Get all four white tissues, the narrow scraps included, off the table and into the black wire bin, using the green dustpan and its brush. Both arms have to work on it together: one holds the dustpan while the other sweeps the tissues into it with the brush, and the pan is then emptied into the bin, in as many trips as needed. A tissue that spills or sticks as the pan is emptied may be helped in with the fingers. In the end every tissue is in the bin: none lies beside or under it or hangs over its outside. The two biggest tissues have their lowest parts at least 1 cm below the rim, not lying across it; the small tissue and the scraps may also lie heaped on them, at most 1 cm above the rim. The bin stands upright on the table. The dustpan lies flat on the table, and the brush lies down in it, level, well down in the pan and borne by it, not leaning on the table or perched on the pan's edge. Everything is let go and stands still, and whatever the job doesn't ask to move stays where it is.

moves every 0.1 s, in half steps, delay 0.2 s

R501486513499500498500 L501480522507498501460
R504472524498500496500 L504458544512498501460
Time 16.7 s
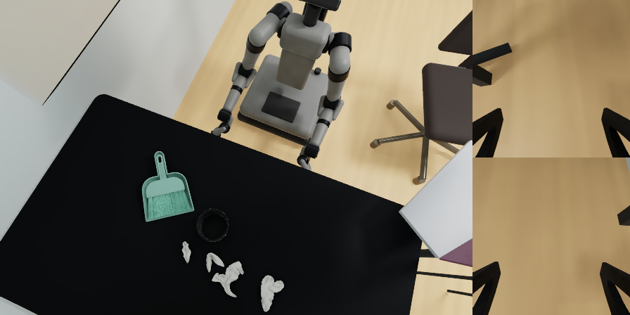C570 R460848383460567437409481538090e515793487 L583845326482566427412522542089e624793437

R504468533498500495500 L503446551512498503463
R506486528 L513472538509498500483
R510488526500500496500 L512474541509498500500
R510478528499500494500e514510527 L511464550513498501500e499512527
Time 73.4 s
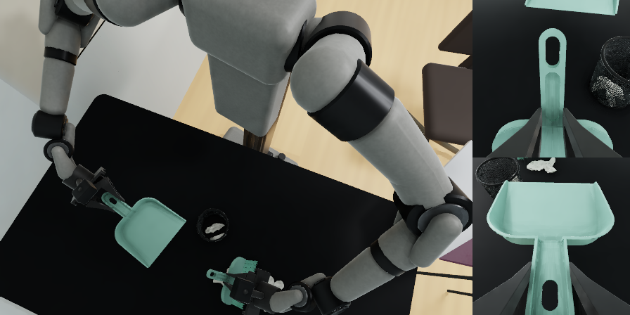C570 R422680283566559452439504421030e413610384 L494686240419551529534501594018e576601271

R508562497492496495490 L447496520
R512564497493494497490 L449500521
R514562496493496497490 L449500521
R519562497495496496490 L438498526498504501490
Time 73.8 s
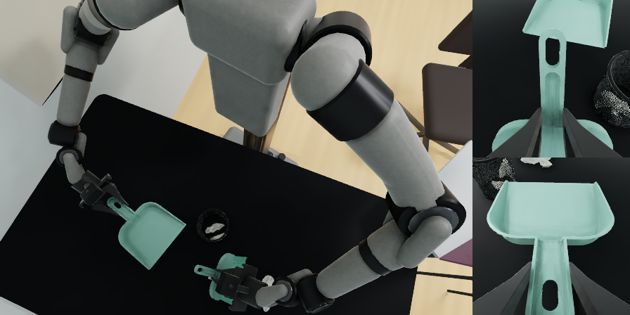C570 R421693282567554449439501421030e419622380 L485687243419551529534501594018e573603271

R516560495496496498490 L430500529499506498490
R514548493 L423498536500510500490
R516534492 L421494537498510501490
R513514494 L427496538498512501490
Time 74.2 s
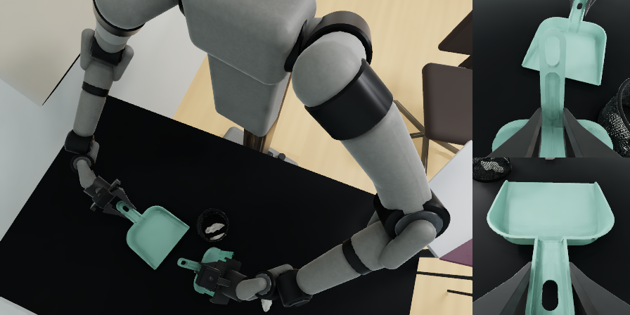C570 R423706282568552448439501421030e424630374 L473687248420551532537501593018e568606270

R509504499 L429498541498512501490e468528499
R504500502 L431498545498516501490e465528501
R504500502 L434498545500516500490
R504500502 L436498549500518500490
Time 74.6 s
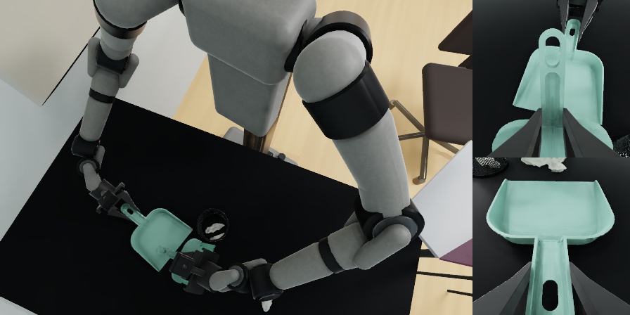C570 R424708281568551448439500421030e426632371 L459687255422551537544502590018e561610269

R502500503 L442500547499520498490
L451498542497518499490
L457496540497516499490
L476500530499510498490
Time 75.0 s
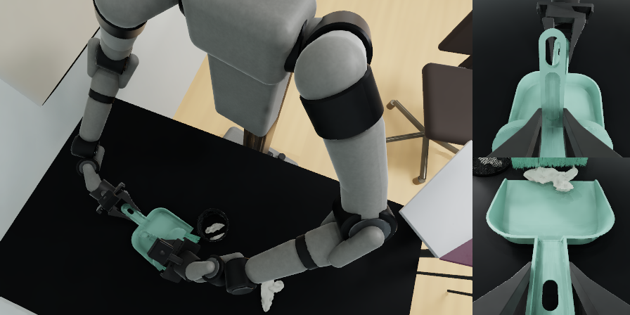C570 R424708281569551449440500420030e426632371 L448686263427550546554502584018e555614269

L481502522499506498490
L481504522
L479502523
L484500520
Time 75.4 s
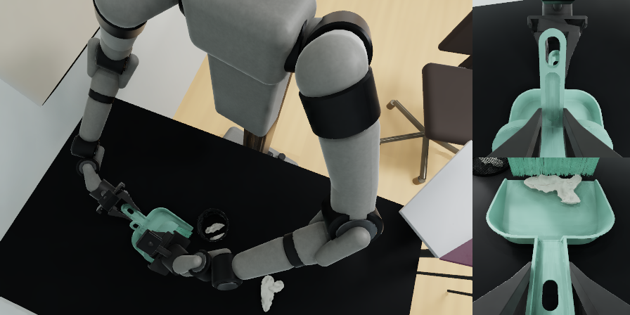C570 R424708281569552449440500420030e426632371 L443685267429550549557502582018e551616269

L488504515
L488504515
L485502517
L487502516
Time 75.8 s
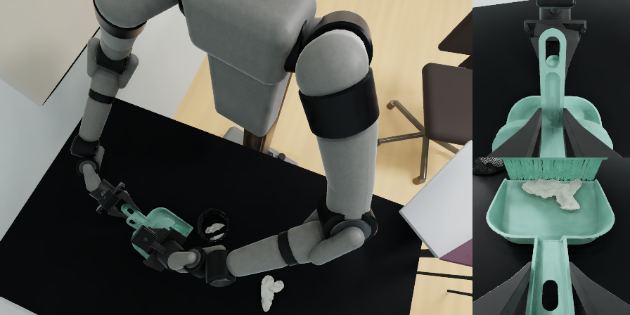C570 R424708281569552449441500420030e426632371 L440685269429550550558501582018e549616269

L487502516
L487502516
L492502513
L497502509
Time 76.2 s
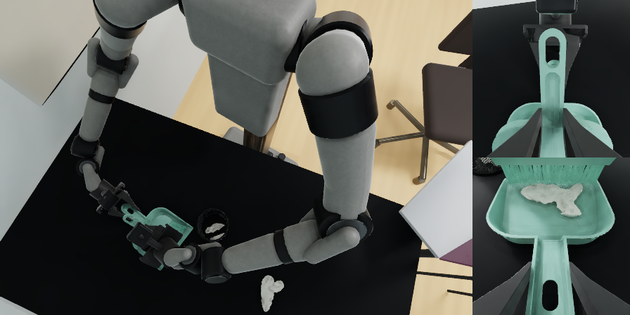C570 R424708281569552449441500420030e426632371 L438685271429550550558501582018e548617269

L499502506
L499502506
L499502506
L499504506
L499502503
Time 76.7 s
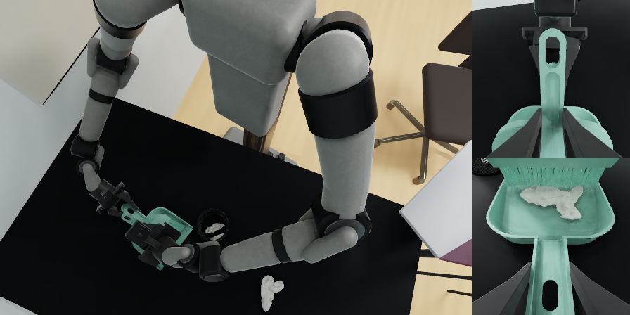C570 R424708281569552449441500420030e426632371 L438685272429550550558501581018e547617269

hold
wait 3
L519484485499502498490
L539466468
L531468468
